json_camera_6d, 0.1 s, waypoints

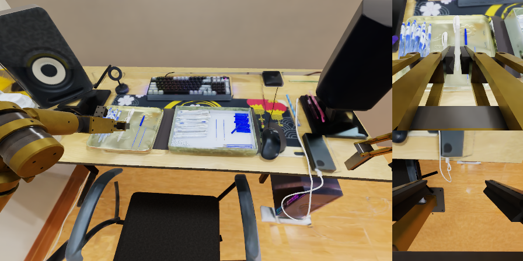R 423 93 445, 0 61 79, 100 4 -4, 91. L -258 -17 645, 10 -1 100, 99 9 -10, 9. Camera 558, -3 -63 -78
{"right": {"position": [0.423, 0.093, 0.445], "rotation": [0.058, -0.789, 0.612, 0.998, 0.044, -0.038], "gripper": 0.091}, "left": {"position": [-0.258, -0.017, 0.645], "rotation": [0.086, -0.996, -0.015, 0.992, 0.087, -0.097], "gripper": 0.009}}

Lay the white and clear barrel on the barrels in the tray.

{"right": {"position": [0.422, 0.093, 0.445], "rotation": [0.059, -0.789, 0.612, 0.998, 0.045, -0.039], "gripper": 0.091}, "left": {"position": [-0.251, -0.020, 0.645], "rotation": [0.124, -0.992, -0.022, 0.986, 0.125, -0.114], "gripper": 0.004}}
